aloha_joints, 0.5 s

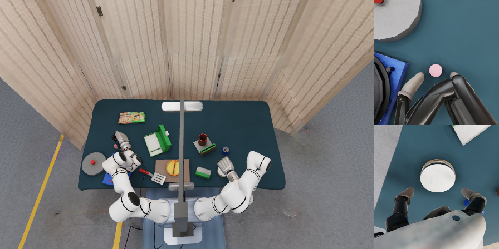R joints 47 -83 -36 -121 -53 101 -60, 264 -285 62, 14 -26 -96, 86 50 -1, 87, tips 13 77 141, 6 153 151, -8 78 94, -25 81 77, -43 76 77. L joints -62 -95 8 -63 -7 66 83, 481 449 47, -4 41 -91, 99 11 0, 43, tips 22 91 124, 45 127 144, 34 76 79, 51 74 70, 61 80 51. Camera -149 -3 1396, 49 -3 -87, -5 -100 1
[-1.078, -1.662, 0.136, -1.091, -0.119, 1.158, 1.451, 0.43, 0.022, 0.091, 0.124, 0.045, 0.127, 0.144, 0.034, 0.076, 0.079, 0.051, 0.074, 0.070, 0.061, 0.080, 0.051, 0.813, -1.456, -0.620, -2.117, -0.919, 1.768, -1.045, 0.84, 0.013, 0.077, 0.141, 0.006, 0.153, 0.151, -0.008, 0.078, 0.094, -0.025, 0.081, 0.077, -0.043, 0.076, 0.077]

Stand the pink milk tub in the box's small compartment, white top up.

[-1.037, -1.736, 0.151, -0.963, -0.088, 1.108, 1.431, 0.50, 0.021, 0.092, 0.123, 0.045, 0.127, 0.144, 0.034, 0.076, 0.079, 0.051, 0.074, 0.070, 0.061, 0.080, 0.051, 0.813, -1.456, -0.620, -2.117, -0.919, 1.768, -1.045, 0.89, 0.013, 0.077, 0.140, 0.006, 0.153, 0.151, -0.008, 0.078, 0.094, -0.025, 0.081, 0.077, -0.043, 0.076, 0.077]
